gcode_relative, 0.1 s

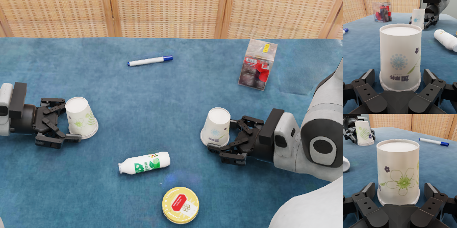R 399 -161 14, 49 80 -34, 85 -53 0, 85. L 426 199 16, 17 -93 -34, -98 -18 0, 85. Camera -67 -28 629, 66 -2 -76, 0 -100 2

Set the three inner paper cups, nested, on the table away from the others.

T1 G91 G1 X-7.4 Y-11.7 Z9.5
T2 G91 G1 X-2.3 Y13.2 Z9.9
